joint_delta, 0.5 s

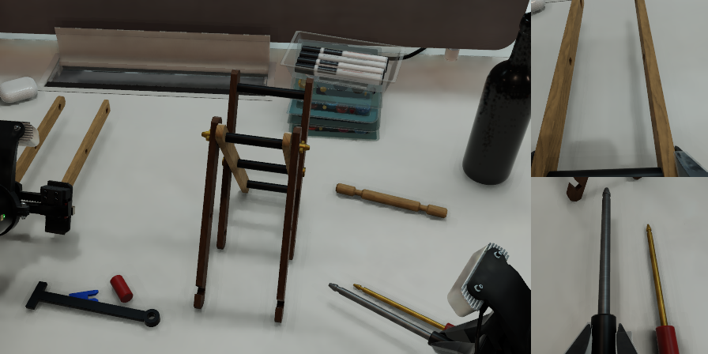R joints -7 93 42 -9 -47 -53, 338 -208 56, 40 69 -60, 86 -51 -1, 16. L joints -2 111 55 26 0 1, 509 294 57, 85 -2 -53, -3 -100 0, 80. Camera -28 -56 625, 72 7 -69, 10 -100 0

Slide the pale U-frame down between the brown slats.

R489839936220420184484 L411321416406391745458
